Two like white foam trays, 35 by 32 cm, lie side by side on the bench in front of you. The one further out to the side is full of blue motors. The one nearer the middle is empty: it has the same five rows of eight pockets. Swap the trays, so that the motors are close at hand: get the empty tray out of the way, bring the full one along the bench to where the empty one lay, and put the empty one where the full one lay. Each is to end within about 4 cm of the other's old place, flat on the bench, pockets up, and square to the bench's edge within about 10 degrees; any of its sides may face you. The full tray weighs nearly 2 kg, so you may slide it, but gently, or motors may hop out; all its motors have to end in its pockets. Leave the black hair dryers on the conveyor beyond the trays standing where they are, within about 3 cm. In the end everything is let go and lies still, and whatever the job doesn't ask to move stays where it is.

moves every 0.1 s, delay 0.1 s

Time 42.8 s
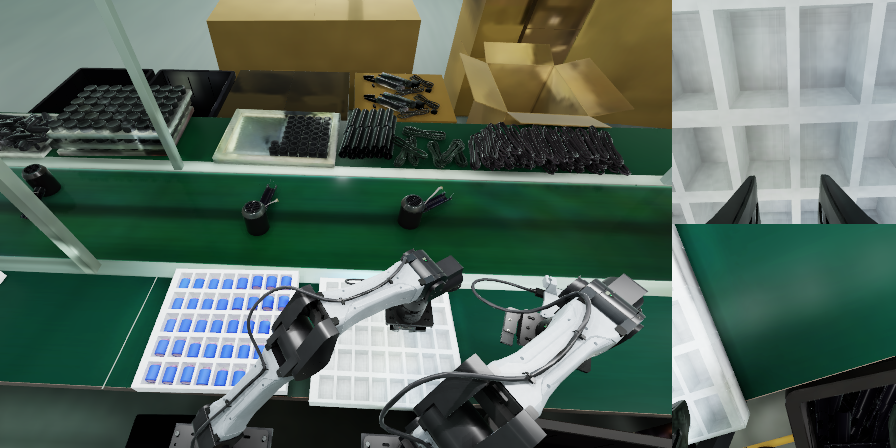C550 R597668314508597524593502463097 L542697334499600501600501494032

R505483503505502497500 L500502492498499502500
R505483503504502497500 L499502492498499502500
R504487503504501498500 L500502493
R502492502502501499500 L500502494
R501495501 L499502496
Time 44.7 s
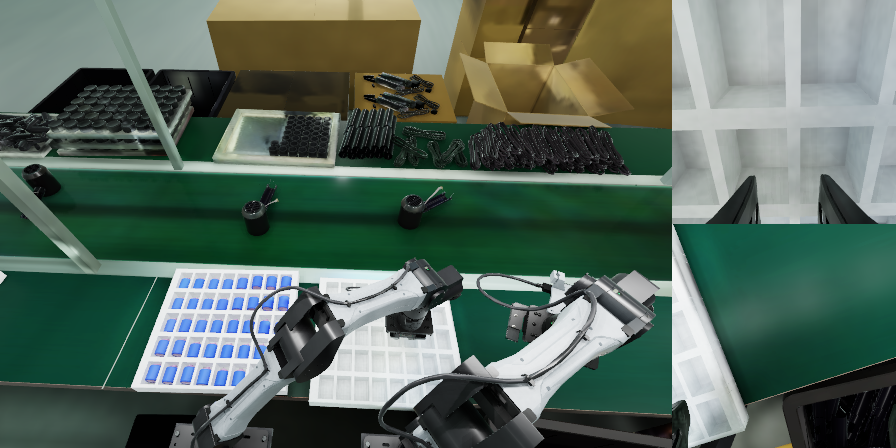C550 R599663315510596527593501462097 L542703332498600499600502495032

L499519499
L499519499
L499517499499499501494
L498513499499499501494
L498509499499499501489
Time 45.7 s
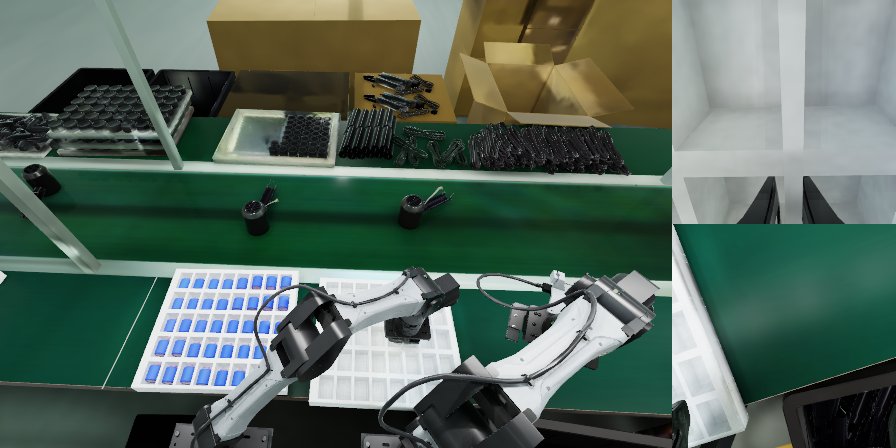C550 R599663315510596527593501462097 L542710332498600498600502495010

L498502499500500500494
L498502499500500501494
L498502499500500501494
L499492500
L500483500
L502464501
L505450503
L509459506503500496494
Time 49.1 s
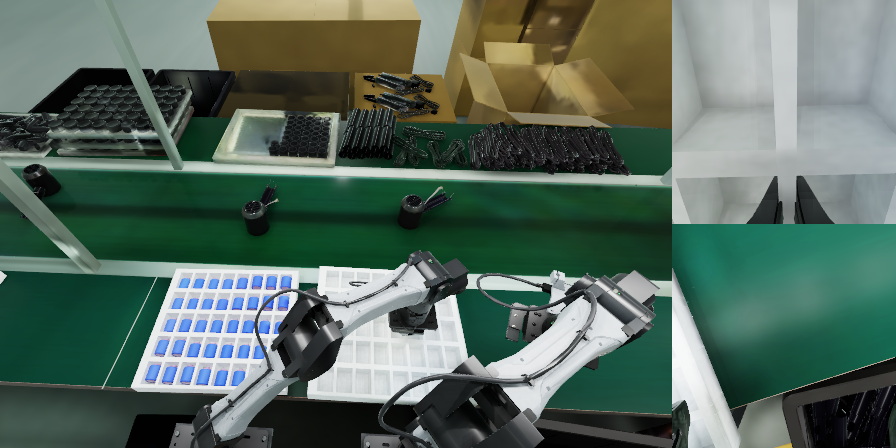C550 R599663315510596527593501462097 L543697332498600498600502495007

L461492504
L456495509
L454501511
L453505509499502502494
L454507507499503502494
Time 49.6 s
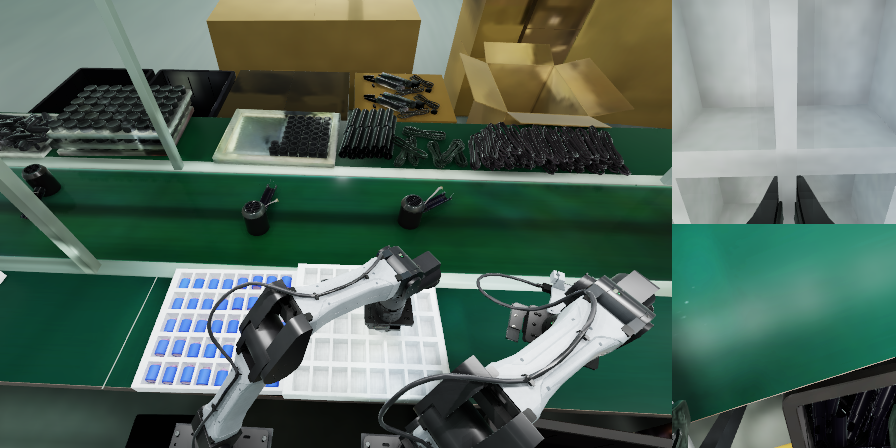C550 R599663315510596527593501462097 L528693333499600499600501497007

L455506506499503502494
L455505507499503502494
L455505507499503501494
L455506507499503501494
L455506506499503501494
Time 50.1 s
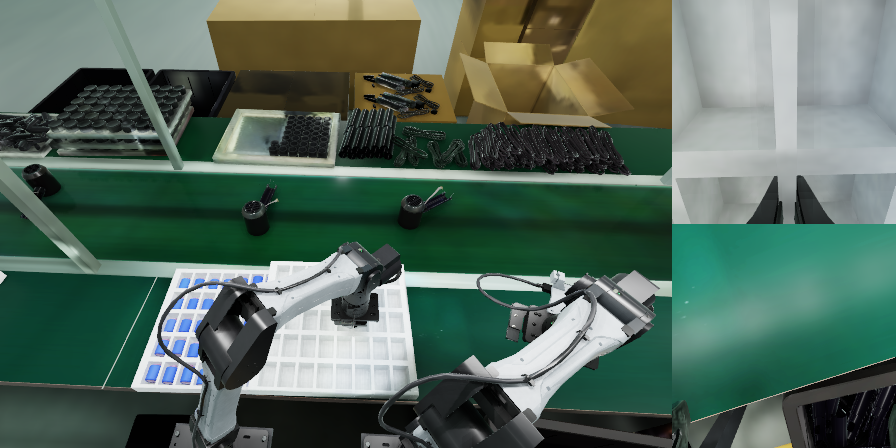C550 R599663315510596527593501462097 L510692335499600499600501498007

L455506505499503502494
L455507504498504502494
L455507504498504501494
L456507504499504501494
L456507503499504501494
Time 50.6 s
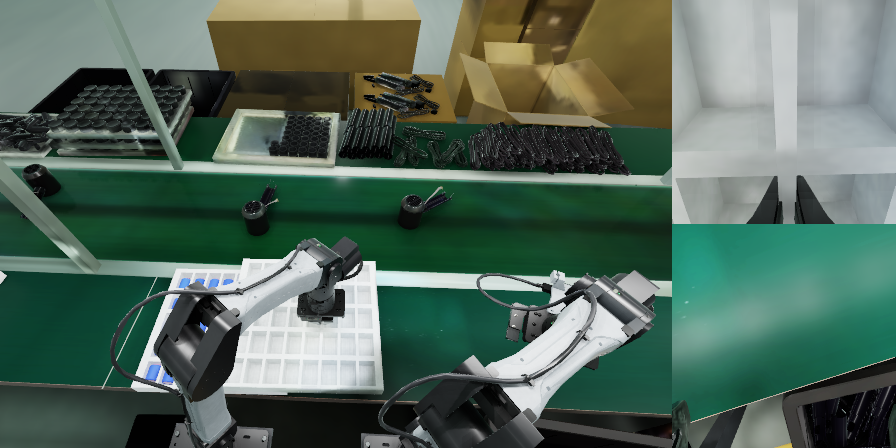C550 R599663315510596527593501462097 L492692337499600498600501499007

L456507503498504501494
L456507503498504501494
L456508502498505501494
L456507501498505501494
L456507501498505501494
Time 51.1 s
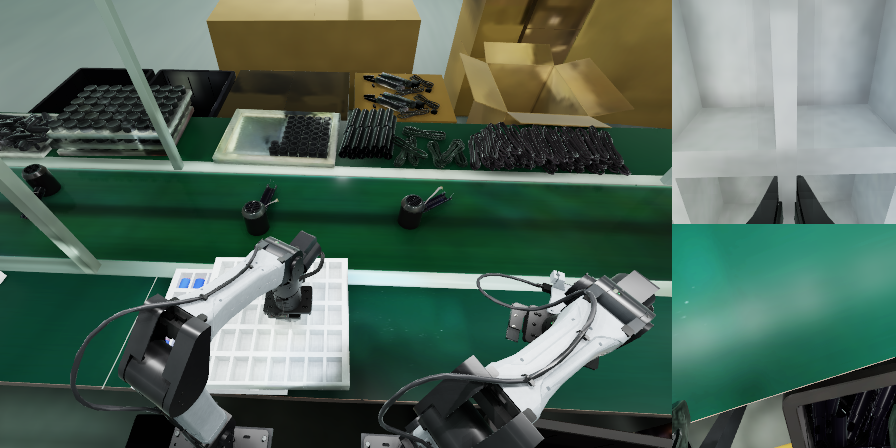C550 R599663315510596527593501462097 L474692338500600499600500500007

L456507501498505501494
L457508500498506501494
L457508500498506501494
L457508500498506501494
L456508500498506500494
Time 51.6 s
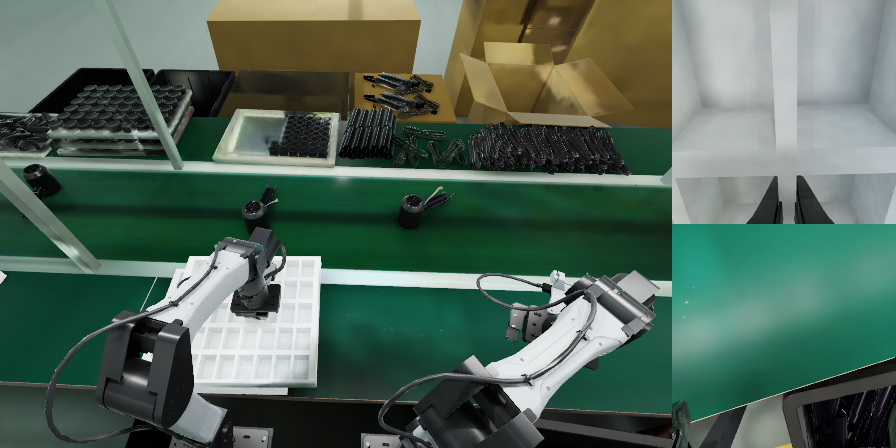C550 R599663315510596527593501462097 L456691339500600499600500500007

L456507500498506500494
L457507499497506500494
L458508498497506500494
L458508497497506500494
L458508496497506500494
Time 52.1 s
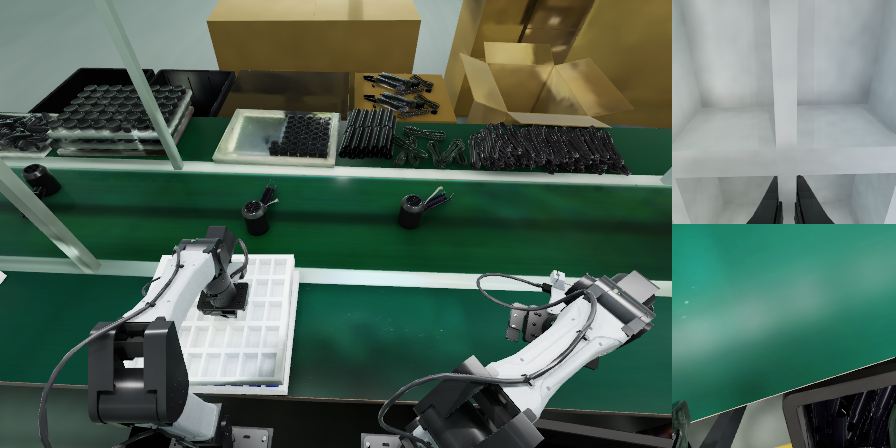C550 R599663315510596527593501462097 L438691340500600499600500501007

L458508496497506500494
L457507496497506499494
L457507497497506499494
L457507498498507499494
L457506500498507499494
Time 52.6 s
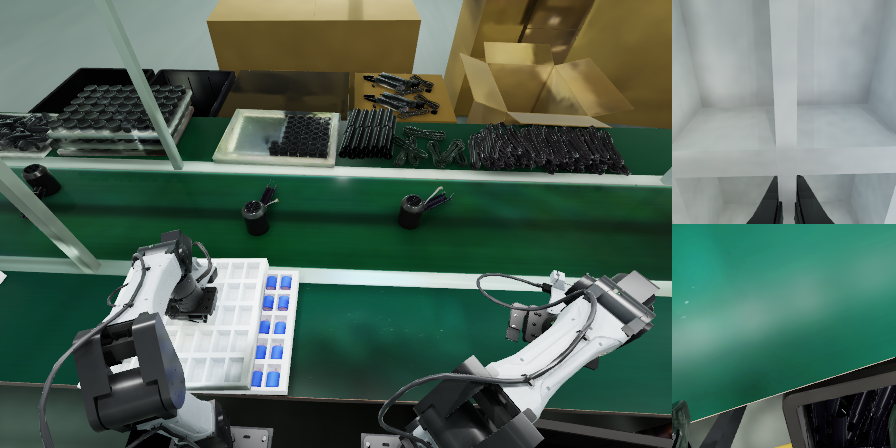C550 R599663315510596527593501462097 L421692337500600498600500501007

L456505501499506499494
L455505500499506499494
L455505499499506499494
L454505499499506498494
L455505499499506498494
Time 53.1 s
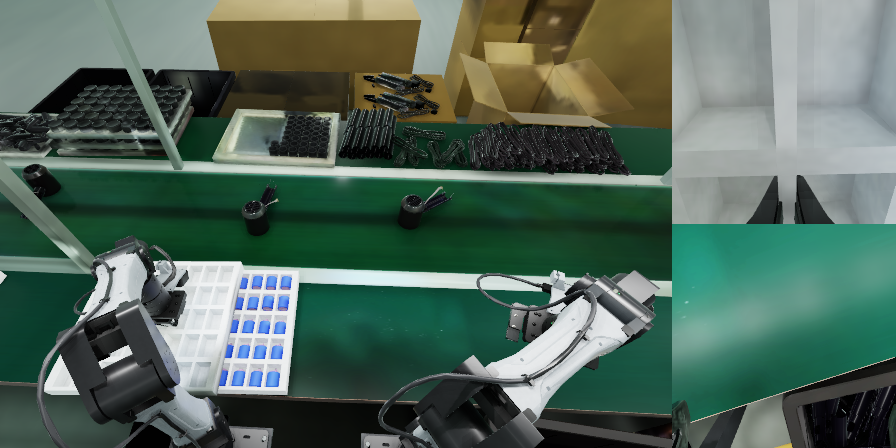C550 R599663315510596527593501462097 L404692335500600499600500500007

L455506499499505498494
L455507498499505498494
L455507499499505498494
L455507498498505497494
L455507499499505497494
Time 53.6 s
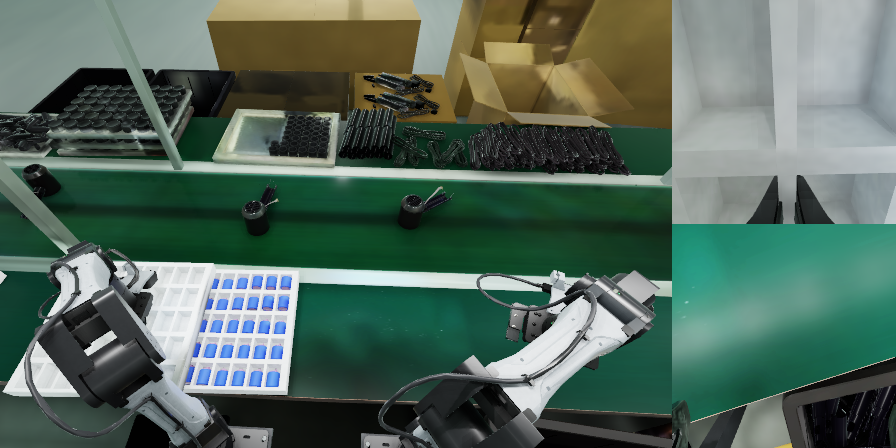C550 R599663315510596527593501462097 L386691334499600499600501499007

L454508499499504498494
L455509499499504498494
L455510500499504497494
L455510500499504497494
L454511500499504497494
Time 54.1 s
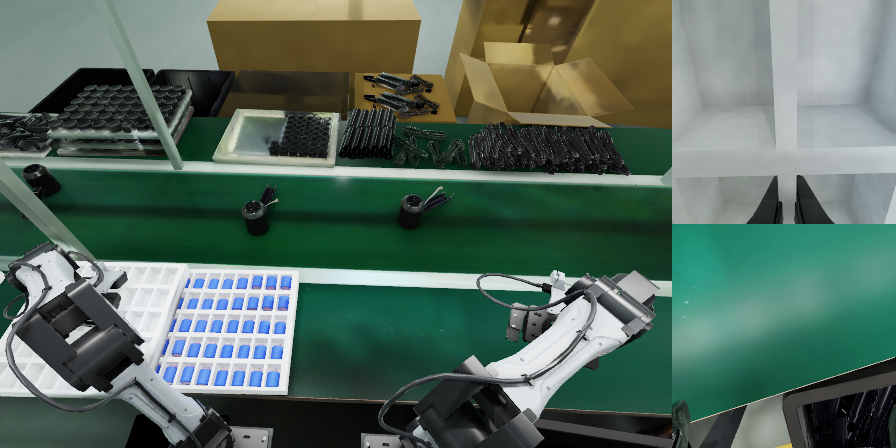C550 R599663315510596527593501462097 L368691334499600499600501498007

L454511500500503497494
L454512501500503497494
L455519500500503497494
L457526500500503497494
L469536499500503497494
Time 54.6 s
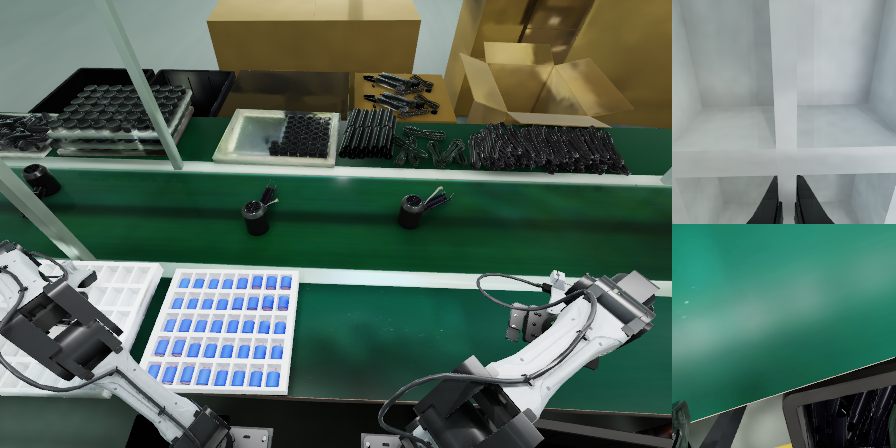C550 R599663315510596527593501462097 L350691334498600499600502498007

L480541499500503496494
L488540499500503496494
L493533499499502496494
L497532498499501495494
L499533497499501495494
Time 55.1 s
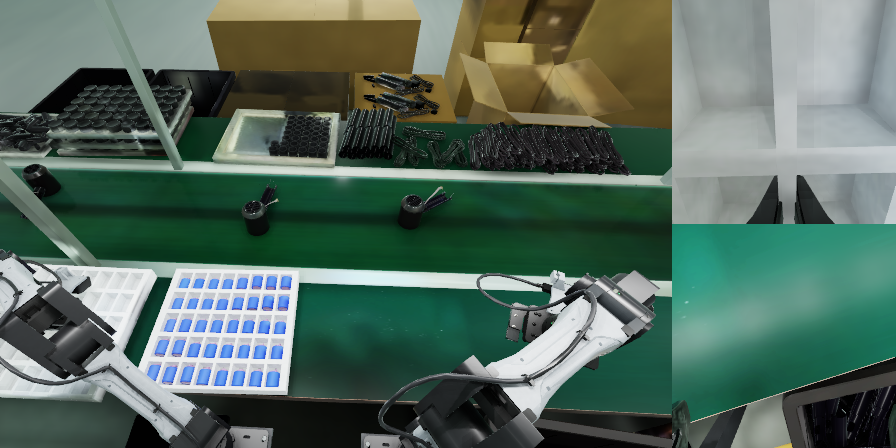C550 R599663315510596527593501462097 L343698335498600499600502496007

L500536496499501495494
L503537494498501494494
L504536494498501493494
L503534494498501493494
L503535494498501494494
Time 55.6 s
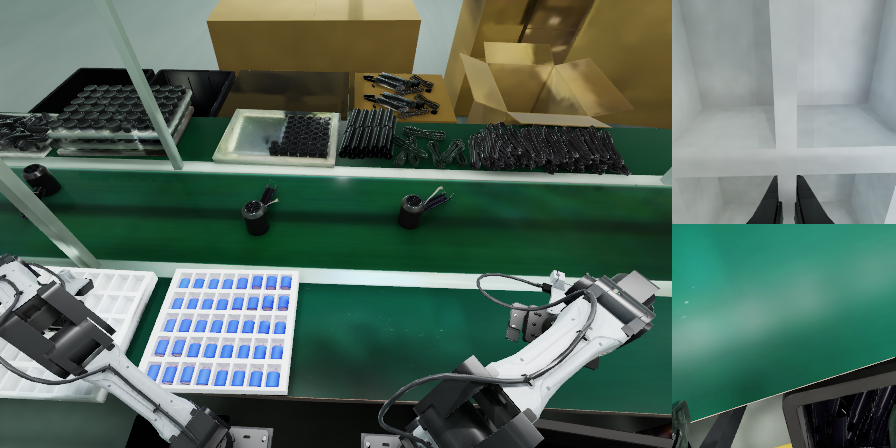C550 R599663315510596527593501462097 L342702335496600500600504496007

L503536494498501494494
L504532494498501493494
L504528494498501493494
L503526494498501494494
L503525494498501494494
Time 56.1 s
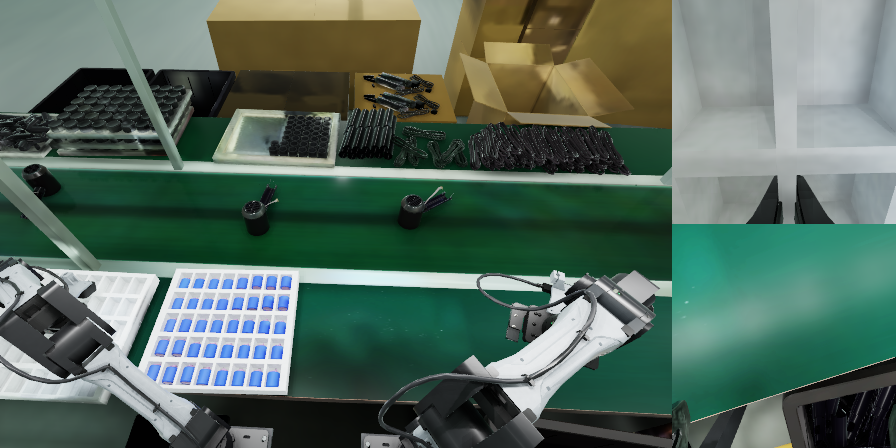C550 R599663315510596527593501462097 L342705335497600499600503496007

L503525494498501494494
L503525494498501494494
L503521495499501495494
L502513498500501497494
L502505500
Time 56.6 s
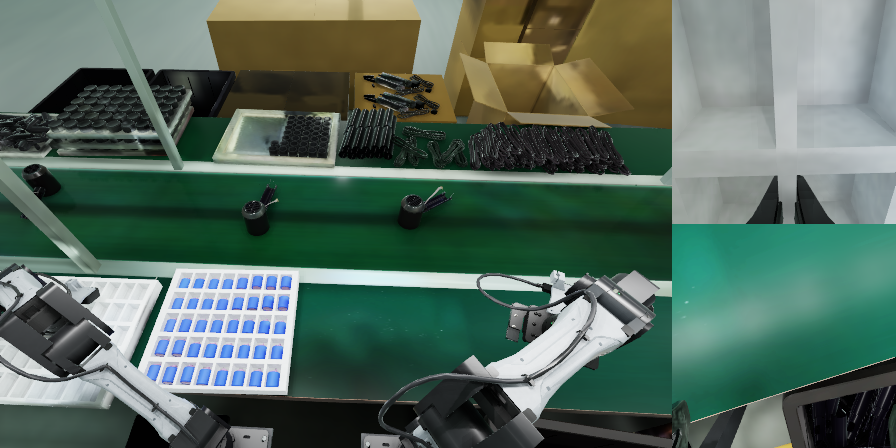C550 R599663315510596527593501462097 L343710334501600497600499496007

L503504501
L503504501
L503503501
L503503501
L502503501
L502503501
L502502501
L502502501
L502502501
L502502501
L502502501
L502502501
L502502501
L502502500
L501502500
L501502500
L501500500500500499519
L500498500500500499519
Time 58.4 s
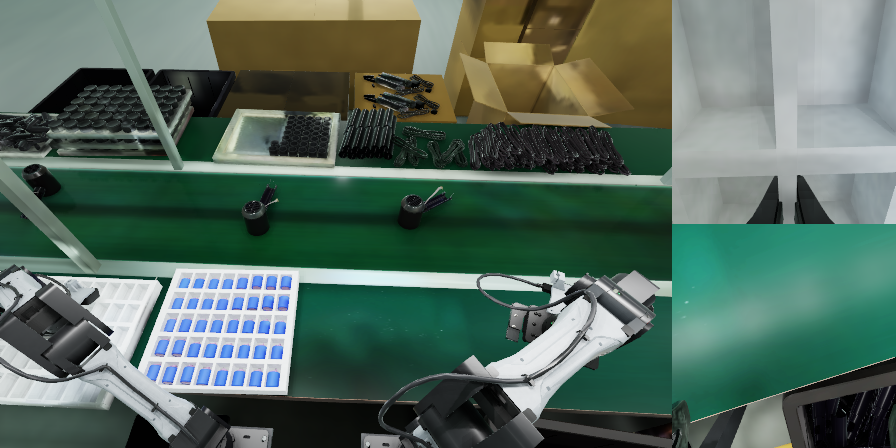C550 R599663315510596527593501462097 L343711334501600498600499495009

L497491501500500500518
L491479502500499503505
L488469503501499504507
L483461505501499507505
L485448504502499508515
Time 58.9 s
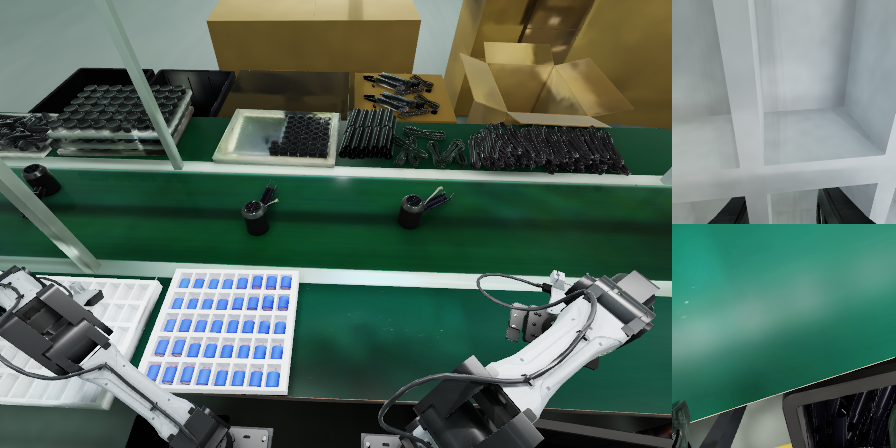C550 R599663315510596527593501462097 L346711333509599496599491495032

L487439502503499510513
L496439497503499510535
L503438493503499511530
L505440492503499512537
L505446491503499511524
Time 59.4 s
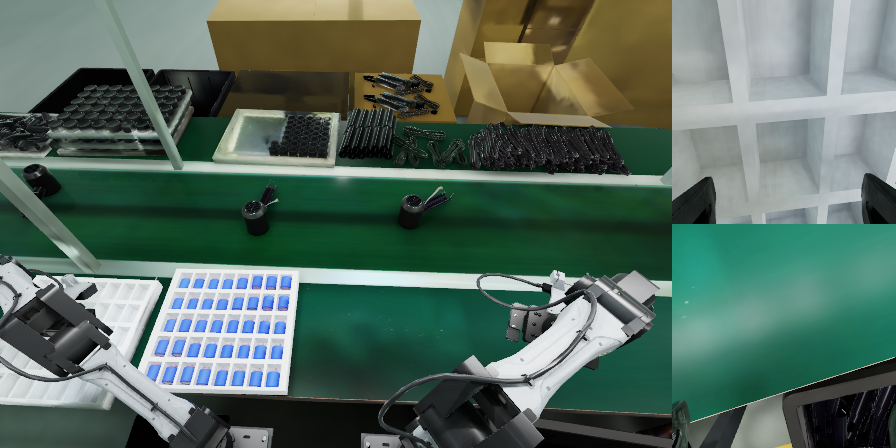C550 R599663315510596527593501462097 L348701332511599496599489495080

L503458492502499510511
L502467493502499508500
L501468493502499509500
L500466494502499510500
L498463495503499511500
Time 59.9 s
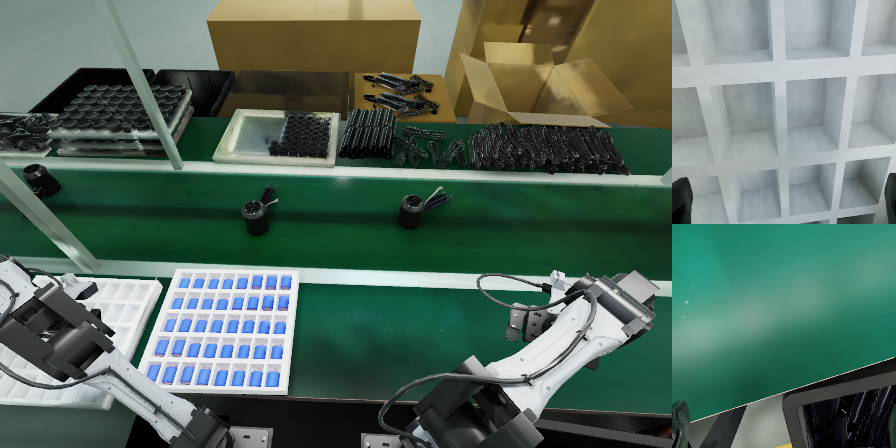C550 R599663315510596527593501462097 L353697329511599495599488495097

L497464496503499511500
L495466497503499511500
L493468498503499510500
L491469499503499510500
L491470499502499510500
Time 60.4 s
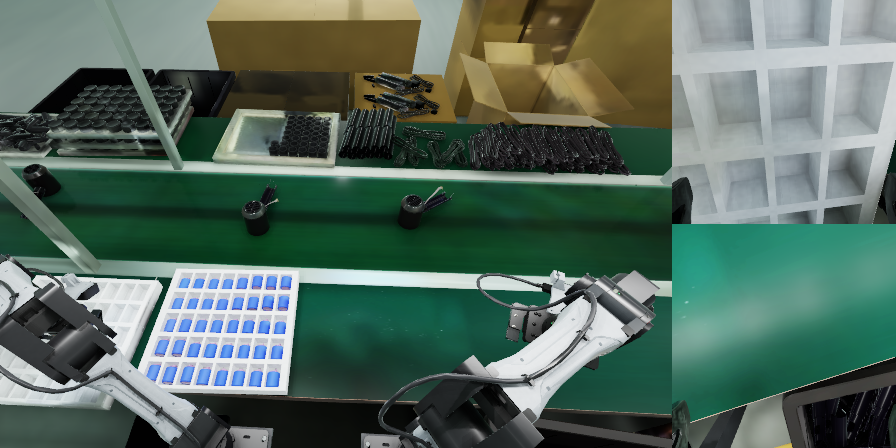C550 R599663315510596527593501462097 L355695328511599496599489495097

L491470499502499511500
L490470499503499511500
L491471499502499510500
L493479498501499507500
L494489498500499505500
L495495499
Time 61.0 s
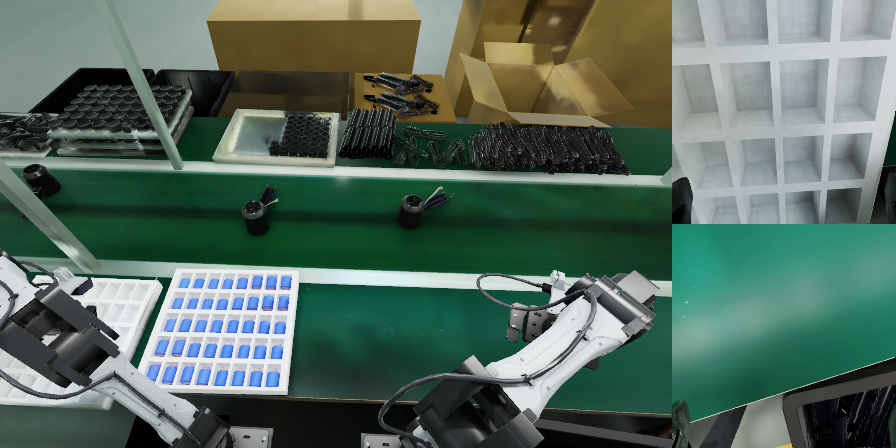C550 R599663315510596527593501462097 L353689328504600498600496494097

L496496500
L497496501
L497496501
L498497501
L499498501
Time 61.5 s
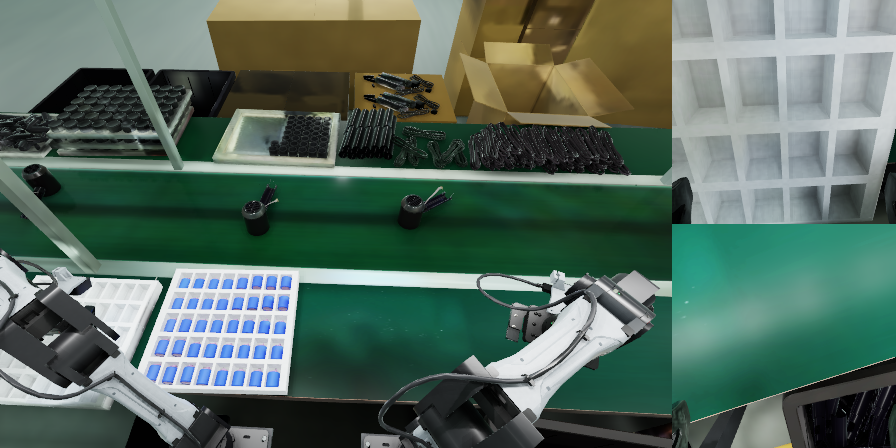C550 R599663315510596527593501462097 L352688328502600497600498495097

hold
hold
hold
hold
hold
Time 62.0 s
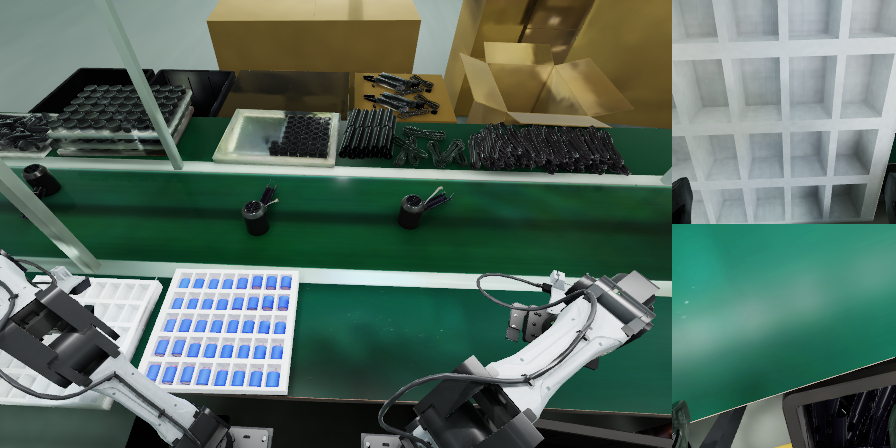C550 R599663315510596527593501462097 L352687328502600498600498495097

hold
hold
hold
hold
hold
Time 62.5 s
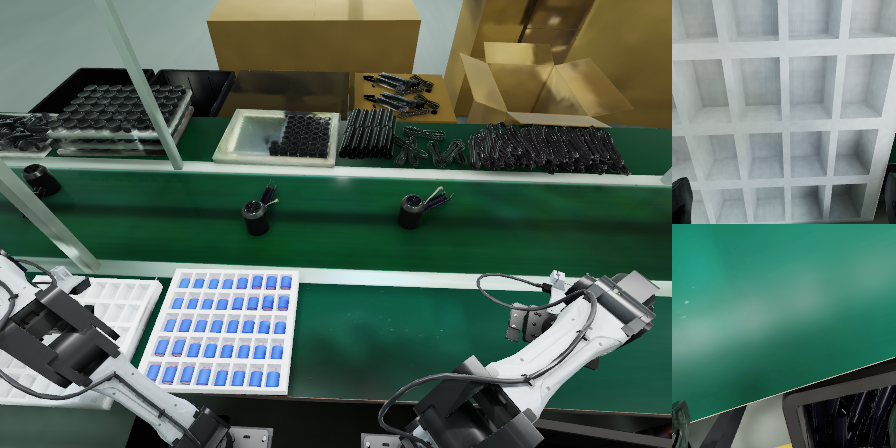C550 R599663315510596527593501462097 L352687328502600498600498495097

hold
hold
hold
hold
hold
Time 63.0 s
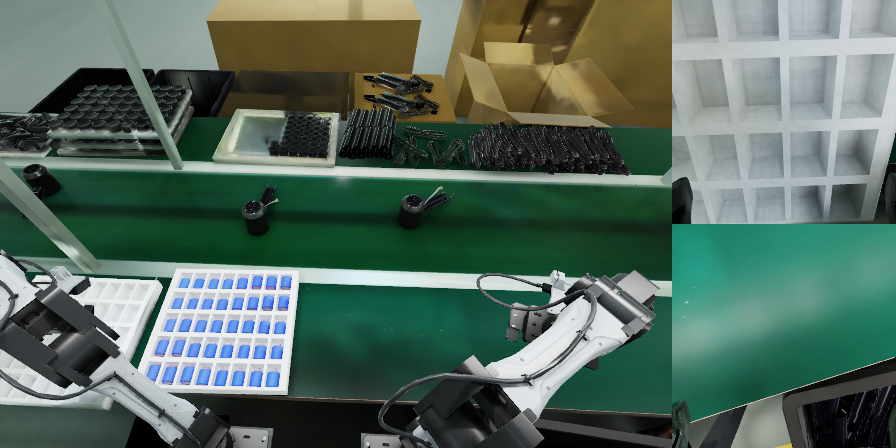C550 R599663315510596527593501462097 L352687328502600498600498495097

done
